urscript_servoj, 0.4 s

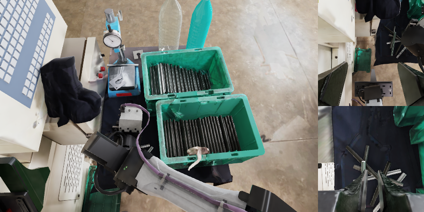R joints 59 101 69 -24 41 54, 289 79 113, 77 2 -63, -7 -99 -13, 18. L joints 8 48 93 -81 7 5, 155 234 369, 81 -1 -59, -1 -100 0, 87. Camera 107 -10 706, 43 -2 -90, -5 -100 0
servoj([1.0336, 1.7560, 1.1959, -0.4210, 0.7100, 0.9416]) # right
rq_move(203) # right
servoj([0.1377, 0.8440, 1.6182, -1.4071, 0.1155, 0.0892]) # left
rq_move(0) # left

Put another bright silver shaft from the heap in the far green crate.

servoj([1.1312, 1.8096, 1.1512, -0.3146, 0.7992, 1.0489]) # right
rq_move(206) # right
